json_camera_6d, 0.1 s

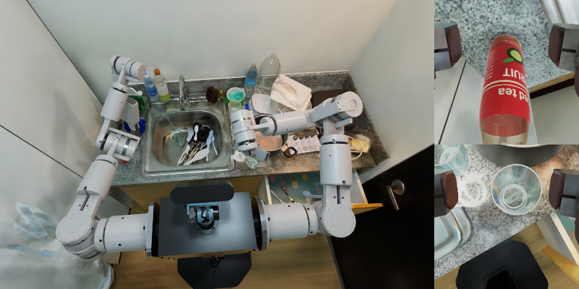R 181 46 1184, 19 9 98, 89 41 -21, 101. L -486 -23 1262, -17 70 70, 87 44 -24, 102. Camera 1571, 0 -46 -89
{"right": {"position": [0.181, 0.046, 1.184], "rotation": [0.417, -0.909, -0.001, 0.889, 0.408, -0.206], "gripper": 0.101}, "left": {"position": [-0.486, -0.023, 1.262], "rotation": [0.471, -0.564, 0.678, 0.867, 0.440, -0.236], "gripper": 0.102}}

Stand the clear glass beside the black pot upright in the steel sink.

{"right": {"position": [0.195, 0.053, 1.197], "rotation": [0.459, -0.887, -0.044, 0.860, 0.456, -0.231], "gripper": 0.101}, "left": {"position": [-0.486, -0.023, 1.262], "rotation": [0.470, -0.564, 0.679, 0.867, 0.439, -0.236], "gripper": 0.101}}
